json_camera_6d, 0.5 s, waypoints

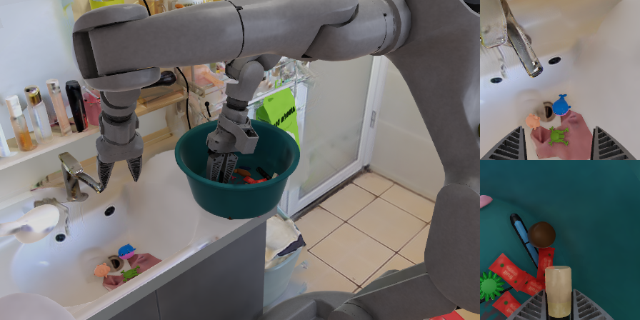R -67 74 1314, -24 89 39, -78 7 -63, 24. L -301 48 1176, -19 62 76, 91 -19 38, 67. Base. Camera 876, 0 -82 -57
{"right": {"position": [-0.067, 0.074, 1.314], "rotation": [0.584, 0.455, -0.672, -0.775, 0.066, -0.628], "gripper": 0.024}, "left": {"position": [-0.301, 0.048, 1.176], "rotation": [-0.381, -0.763, 0.522, 0.906, -0.194, 0.377], "gripper": 0.067}, "base": [0.000, 0.000, 0.000]}

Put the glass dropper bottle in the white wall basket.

{"right": {"position": [-0.066, 0.053, 1.306], "rotation": [0.576, 0.459, -0.676, -0.779, 0.057, -0.625], "gripper": 0.019}, "left": {"position": [-0.301, 0.043, 1.176], "rotation": [-0.377, -0.767, 0.519, 0.906, -0.190, 0.378], "gripper": 0.069}, "base": [0.000, 0.000, 0.000]}
